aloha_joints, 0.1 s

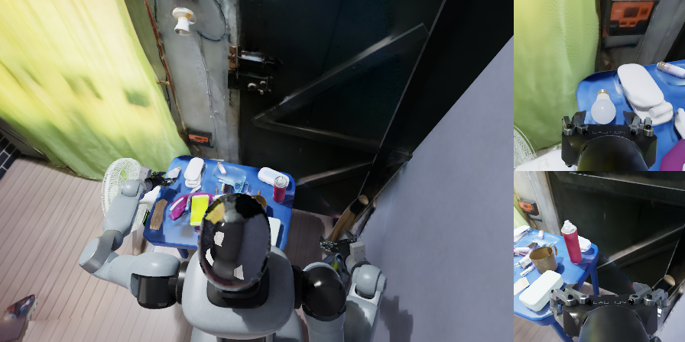R joints -107 82 74 135 11 -34 -47, 294 -332 208, 78 20 -60, 24 -97 -1, 101. L joints 33 -41 3 -58 -39 18 28, 631 426 40, 69 -29 -67, -39 -92 0, 72. Camera -165 -44 1351, 54 2 -84, 4 -100 1
[0.574, -0.717, 0.045, -1.013, -0.672, 0.310, 0.490, 0.72, -1.875, 1.427, 1.287, 2.357, 0.200, -0.600, -0.813, 1.00]

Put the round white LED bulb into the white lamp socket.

[0.542, -0.751, 0.062, -0.955, -0.652, 0.293, 0.500, 0.72, -1.875, 1.427, 1.287, 2.357, 0.200, -0.600, -0.813, 1.00]
